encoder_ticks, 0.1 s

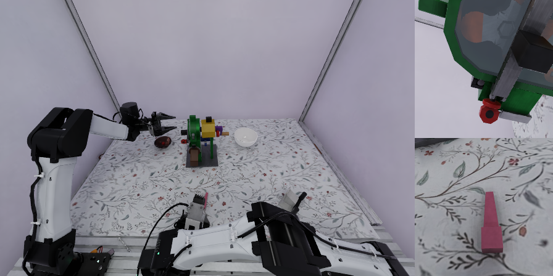R joints 89 155 124 -77 59 115, 149 49 27, 84 -17 -51, -23 -97 -6, 47. L joints -8 131 82 41 72 80, 502 175 176, 19 -98 -5, -32 -1 -95, 45. Camera -74 2 598, 74 3 -67, 2 -100 -2
3061,3808,3456,1174,2724,3352,47,1961,3536,2982,2509,2865,2960,45

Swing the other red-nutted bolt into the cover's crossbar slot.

3064,3811,3465,1119,2754,3362,48,1958,3594,3017,2590,2865,3021,45
